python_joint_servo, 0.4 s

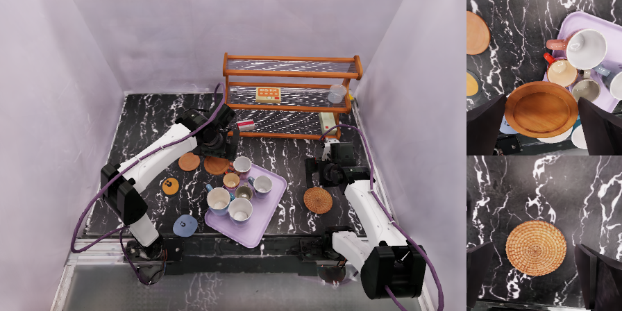R joints 3 56 39 -39 -1 -2, 228 -293 95, 55 4 -84, 8 -100 0, 90. L joints -43 97 94 -66 -10 -29, 278 75 190, 41 -11 -91, -20 -98 3, 85. Camera -185 0 942, 52 3 -85, 0 -100 -3
right.servo_j([0.050, 0.971, 0.672, -0.689, -0.023, -0.029])
right.gripper.move(0.090)
left.servo_j([-0.744, 1.686, 1.649, -1.144, -0.181, -0.513])
left.gripper.move(0.085)

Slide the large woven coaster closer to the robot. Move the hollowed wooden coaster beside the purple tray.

right.servo_j([0.048, 0.972, 0.680, -0.691, -0.027, -0.033])
left.servo_j([-0.792, 1.882, 1.930, -1.144, -0.163, -0.415])
left.gripper.move(0.080)
